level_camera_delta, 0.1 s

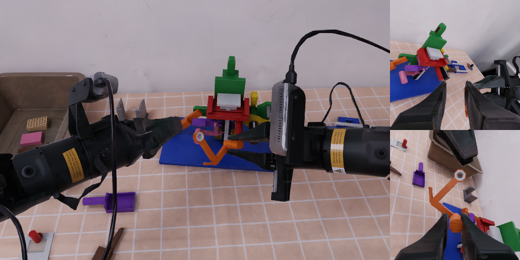R 54 371 315, -81 41 41, 10 -61 79, 13. L -47 335 324, 78 21 59, 57 -63 -53, 23. Camera 543, -2 73 68, 100 3 0

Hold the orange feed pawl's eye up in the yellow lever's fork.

R497492502503499502487 L513519445491513513496
